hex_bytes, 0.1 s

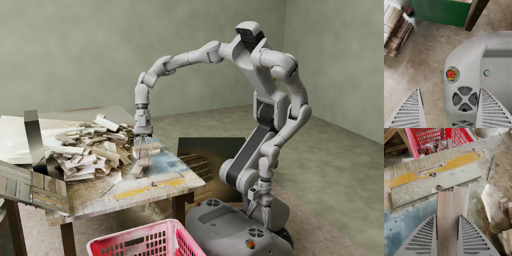R -243 774 1695, 4 91 -42, -100 1 -8, 45. L 351 1143 1673, -11 99 -8, -59 0 81, 119. Base. Camera 854, 0 34 94, 100 0 0

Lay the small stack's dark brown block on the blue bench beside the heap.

7BD7837EA83B7FE78BA9C80080080080080080001C800800800
